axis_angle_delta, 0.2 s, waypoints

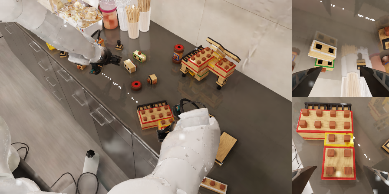R 492 -209 80, 24 44 -87, 88 -47 0, 74. L 568 237 82, 64 23 -73, -37 93 -3, 62. Camera 133 -458 807, 42 46 -78, 74 -67 0

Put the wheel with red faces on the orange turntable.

right position: 0.0 0.0 0.0; rotation: 0.79 -0.61 -0.10 0.1; gripper: 7.5
left position: -0.1 -2.8 -0.4; rotation: -0.43 0.89 0.18 2.3; gripper: 6.4
